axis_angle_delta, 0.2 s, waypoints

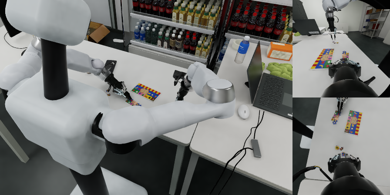R 541 -215 26, -4 25 -97, 99 14 0, 21. L 486 57 9, -12 -86 -50, -99 14 0, 8. Camera -308 -466 978, 62 32 -71, 46 -89 0

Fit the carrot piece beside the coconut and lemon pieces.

right position: 0.4 -0.5 0.1; rotation: 0.27 -0.07 -0.96 2.5; gripper: 2.2
left position: 0.0 0.0 0.0; rotation: -0.02 -0.54 -0.84 0.1; gripper: 0.8
